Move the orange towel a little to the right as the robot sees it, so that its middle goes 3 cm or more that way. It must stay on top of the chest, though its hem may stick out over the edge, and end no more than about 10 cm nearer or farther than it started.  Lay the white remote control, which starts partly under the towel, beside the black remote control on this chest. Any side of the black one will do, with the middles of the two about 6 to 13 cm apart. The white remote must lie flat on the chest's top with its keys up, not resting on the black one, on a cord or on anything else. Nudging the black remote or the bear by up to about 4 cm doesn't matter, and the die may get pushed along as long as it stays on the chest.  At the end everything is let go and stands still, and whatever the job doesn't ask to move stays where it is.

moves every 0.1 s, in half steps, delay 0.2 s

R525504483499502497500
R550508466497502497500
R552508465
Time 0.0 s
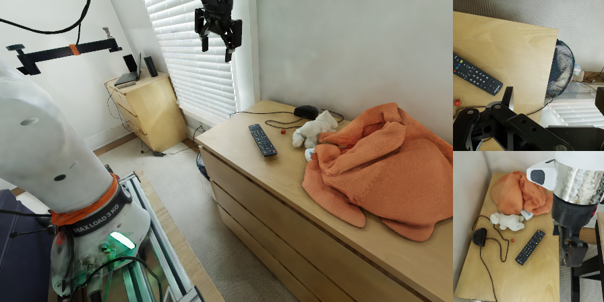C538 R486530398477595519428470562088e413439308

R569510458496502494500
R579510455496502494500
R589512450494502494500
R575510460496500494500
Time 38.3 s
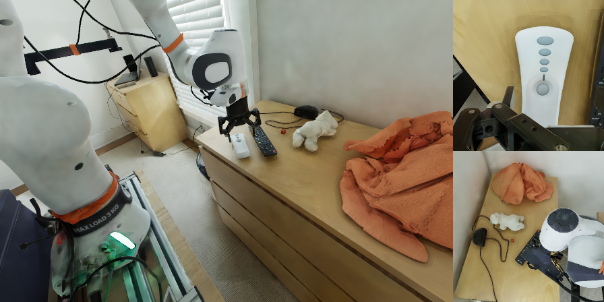C538 R498595389502600500599498517088e434447338

R479366482500504506500
R481408481
R484446480
R486476478495504502500
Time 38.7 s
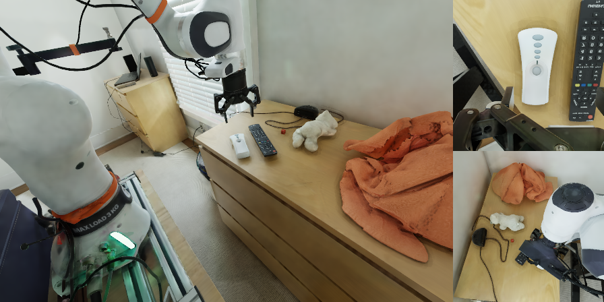C538 R497576390501600502599499517088e429441324

R489492477495504502500
R489496477493504502500
R491494482
R493492489
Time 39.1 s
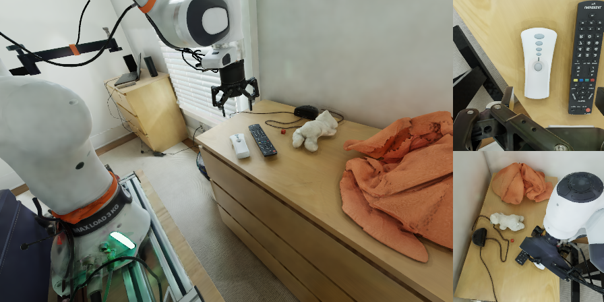C538 R496574388500600500599500516088e428440320

R493492496
R494494498
R496498501
hold
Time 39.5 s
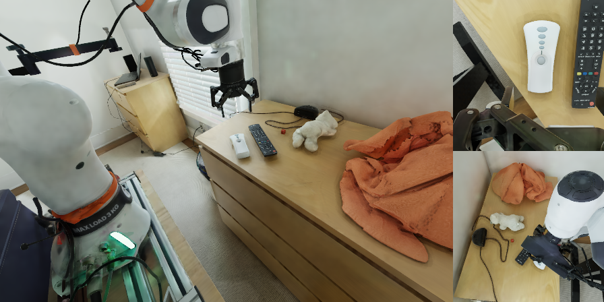C538 R496573387500600499599501515088e427440319

hold
hold
R504502501
R504502501
R504502501
R504502501
R504502501
R504502501
R504502501
R504502501
R504502501
R504502501
R504502501
R504502501
R504502501
R504502501
R503500503
R503500503
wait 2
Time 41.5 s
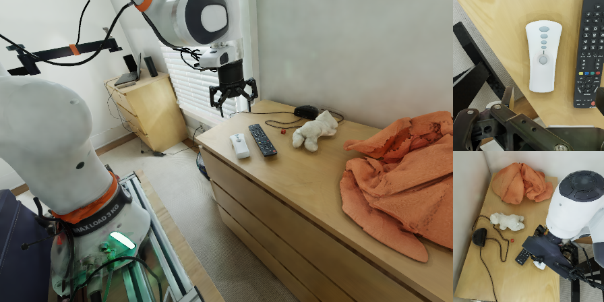C538 R495573387499600499599501515088e427440318

hold
hold
hold
hold
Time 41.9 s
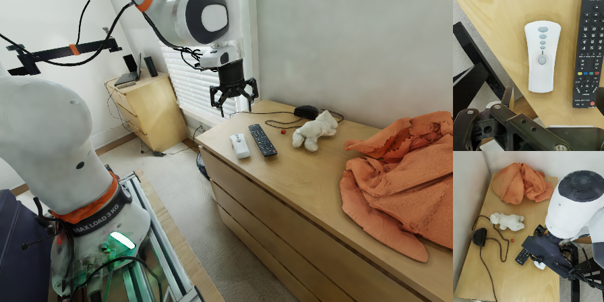C538 R496573387500600499599501515088e427440318

done
